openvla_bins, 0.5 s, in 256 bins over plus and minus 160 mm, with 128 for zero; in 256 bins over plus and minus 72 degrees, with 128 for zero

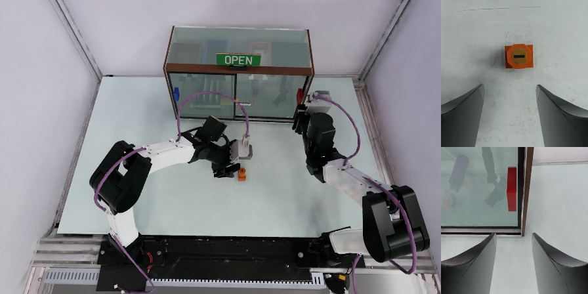R 273 -112 947, 5 -76 65, 100 4 -4, 37. L 40 73 1004, 71 34 62, 0 87 -48, 55. Camera 955, -2 -51 -86

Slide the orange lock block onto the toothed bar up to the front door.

128 128 128 128 128 128 108 129 128 129 128 129 128 165
